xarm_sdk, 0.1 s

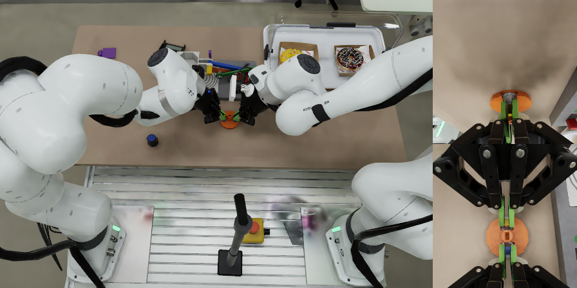R 362 -35 30, 3 49 -87, 100 -4 1, 10. L 363 21 32, -1 -50 -87, 100 -4 0, 10. Camera -208 25 1051, 42 1 -91, 2 -100 0
right.set_servo_cartesian([361.9, -35.2, 30.3, 179.4, -29.6, 88.2])
right.set_gripper_position(94)
left.set_servo_cartesian([362.5, 21.1, 31.7, 179.8, 29.7, 87.9])
left.set_gripper_position(93)

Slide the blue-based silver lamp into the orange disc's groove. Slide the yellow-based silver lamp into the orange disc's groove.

right.set_servo_cartesian([362.0, -35.2, 30.3, 179.5, -29.6, 88.1])
right.set_gripper_position(23)
left.set_servo_cartesian([362.6, 21.2, 31.7, 179.8, 29.7, 87.9])
left.set_gripper_position(23)
